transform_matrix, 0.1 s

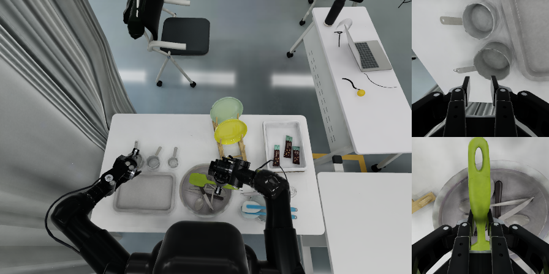R 350 -61 118, 0 1 -100, -96 27 1, 22. L 443 358 166, 45 14 -88, -85 37 -37, 30. Camera 75 -9 1268, 41 2 -91, 4 -100 -1
right matrix: -0.270 -0.963 -0.002 0.350 -0.963 0.270 0.014 -0.061 -0.013 0.006 -1.000 0.118; gripper: 0.022
left matrix: -0.274 -0.850 0.450 0.443 -0.918 0.370 0.140 0.358 -0.285 -0.375 -0.882 0.166; gripper: 0.030

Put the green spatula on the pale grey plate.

right matrix: -0.218 -0.976 0.002 0.339 -0.974 0.218 0.056 -0.109 -0.055 0.010 -0.998 0.119; gripper: 0.000
left matrix: -0.273 -0.850 0.450 0.442 -0.919 0.369 0.141 0.358 -0.286 -0.375 -0.882 0.166
